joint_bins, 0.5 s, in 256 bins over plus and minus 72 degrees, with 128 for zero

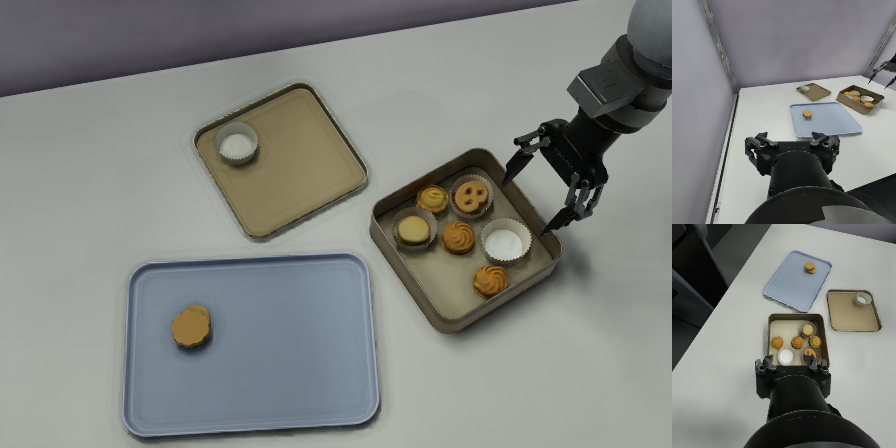R joints 12 46 -64 68 20 3 -75, 516 -226 107, -13 38 -92, 94 34 0, 74. L joints 129 -72 -74 -136 -28 32 31, 296 346 164, 78 -20 -60, -25 -97 1, 102. Camera 142 79 1005, 40 -8 -91, -20 -98 0

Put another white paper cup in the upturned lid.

119 133 126 121 125 132 137 186 128 128 128 128 128 128 128 255
